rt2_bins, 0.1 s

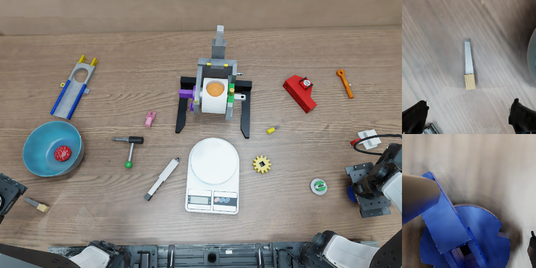R 161 -429 20, 3 -29 -96, -99 -12 0, 90. L 146 505 133, 13 22 -97, 87 -50 0, 63. Camera 65 26 792, 35 0 -94, -3 -100 -1

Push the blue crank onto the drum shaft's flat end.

0 128 128 128 127 127 128 3 128 128 128 128 128 128 77
